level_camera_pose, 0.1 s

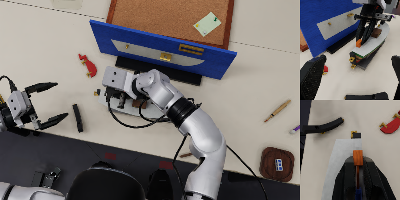R -103 842 252, -69 72 9, 18 5 98, 10. L -232 779 213, 89 20 42, 42 0 -91, 81. Camera 940, 0 96 26, 100 0 0
R474710313431572509518505598010 L442695303589520542542500409081

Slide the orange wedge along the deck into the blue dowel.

R475710313431572509517505598000 L442695303589520542543500409082
